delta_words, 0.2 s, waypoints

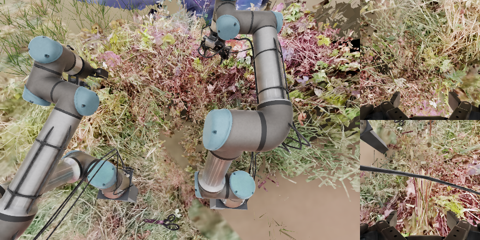R 174 659 734, 1 100 3, -83 -1 56, 88. L -364 632 587, 5 87 48, -100 1 8, 88. Camera 1736, 1 86 50, 100 -1 0

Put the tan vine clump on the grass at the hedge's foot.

R left 1 down 33 near 3 tipnear 2 cw 3
